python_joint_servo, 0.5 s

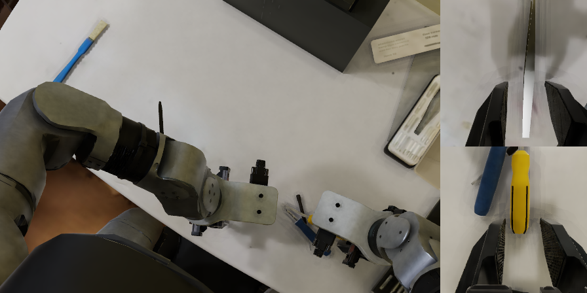R joints -58 -42 100 32 29 4 31, 226 -148 17, -3 26 -97, 100 8 -1, 28. L joints -53 27 -90 6 -67 47 18, 172 15 17, 10 -23 -97, -91 -41 0, 31. Camera 111 -10 845, 16 9 -98, 50 -86 0
right.servo_j([-1.007, -0.740, 1.750, 0.555, 0.498, 0.070, 0.544])
right.gripper.move(0.028)
left.servo_j([-0.930, 0.472, -1.566, 0.110, -1.167, 0.822, 0.316])
left.gripper.move(0.031)

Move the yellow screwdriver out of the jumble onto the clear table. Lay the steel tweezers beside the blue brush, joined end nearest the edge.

right.servo_j([-0.996, -0.729, 1.750, 0.570, 0.496, 0.065, 0.536])
right.gripper.move(0.000)
left.servo_j([-0.915, 0.466, -1.577, 0.123, -1.153, 0.807, 0.314])
left.gripper.move(0.000)
